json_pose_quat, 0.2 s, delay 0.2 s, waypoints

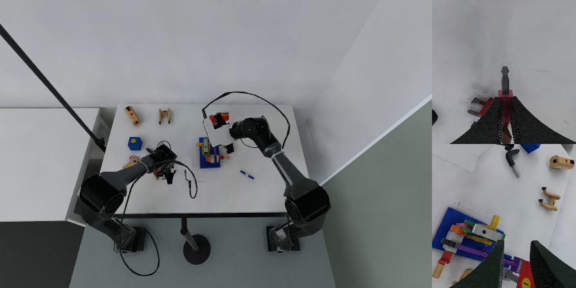R 324 -32 265, 30 59 -75, 74 36 57, 26. L 268 160 65, 17 14 -97, -97 -15 -19, 11. Camera -120 -36 980, 50 -1 -87, 0 -100 1
{"right": {"position": [0.324, -0.032, 0.265], "rotation": [0.011, -0.443, -0.824, -0.353], "gripper": 0.026}, "left": {"position": [0.268, 0.160, 0.065], "rotation": [0.111, -0.757, 0.644, -0.019], "gripper": 0.011}}

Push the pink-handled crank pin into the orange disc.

{"right": {"position": [0.324, -0.033, 0.266], "rotation": [0.010, -0.441, -0.824, -0.356]}, "left": {"position": [0.295, 0.149, 0.077], "rotation": [0.193, -0.767, 0.605, -0.087], "gripper": 0.000}}
